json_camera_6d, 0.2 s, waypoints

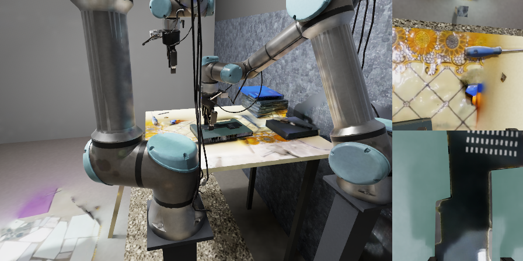R 60 -20 1054, 0 91 41, 32 39 -86, 58. L -111 -283 1007, -4 81 58, -23 -57 79, 72. Camera 462, 0 -91 -41
{"right": {"position": [0.060, -0.020, 1.054], "rotation": [0.948, -0.129, 0.292, 0.319, 0.391, -0.863], "gripper": 0.058}, "left": {"position": [-0.111, -0.283, 1.007], "rotation": [-0.973, 0.104, -0.206, -0.228, -0.573, 0.787], "gripper": 0.072}}

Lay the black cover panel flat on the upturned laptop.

{"right": {"position": [0.060, -0.014, 1.056], "rotation": [0.947, -0.131, 0.293, 0.321, 0.387, -0.864], "gripper": 0.018}, "left": {"position": [-0.111, -0.283, 1.007], "rotation": [-0.973, 0.104, -0.207, -0.228, -0.572, 0.788], "gripper": 0.073}}
